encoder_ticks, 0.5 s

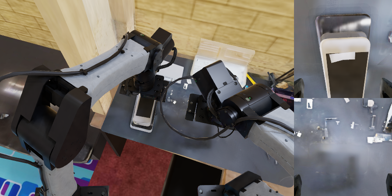R joints 27 64 49 -60 14 39, 215 -169 128, 35 -10 -93, -25 -97 2, 98. L joints -36 112 85 -62 0 -22, 298 15 69, 1 -1 -100, -24 -97 1, 86. Camera 0 15 703, 42 -1 -91, -2 -100 0
2353,2772,2609,1368,2212,2491,98,1638,3323,3016,1338,2048,1798,86

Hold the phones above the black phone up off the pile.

2353,2772,2609,1368,2212,2491,98,1626,3328,2940,1404,2047,1788,86
